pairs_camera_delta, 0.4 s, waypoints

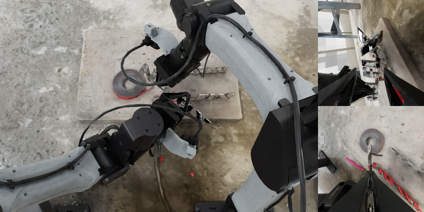R 4 -61 670, -47 39 79, 63 -48 61, 6. L 51 -2 652, 62 -48 62, -31 58 75, 61. Camera 700, 6 -37 -93

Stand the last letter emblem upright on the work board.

R: position x=+0 y=-3 z=-1 rotation rx=+0.3 ry=+0.2 rz=-0.2 grip=-6 | L: position x=-19 y=+14 z=-18 rotation rx=+0.3 ry=-0.5 rz=+0.0 grip=+1
